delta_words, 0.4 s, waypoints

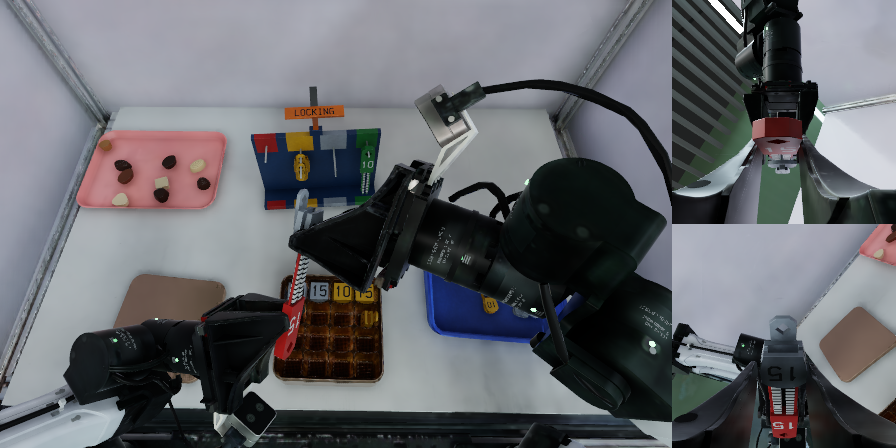R -18 308 169, -89 6 46, 37 69 62, 31. L -49 381 105, 92 -36 -15, 37 69 62, 26. Camera 737, 0 87 49, 100 0 0

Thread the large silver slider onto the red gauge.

R left 2 down 6 near 8 tipaway 1 cw 2 tipleft 1 close 31 L right 0 close 26
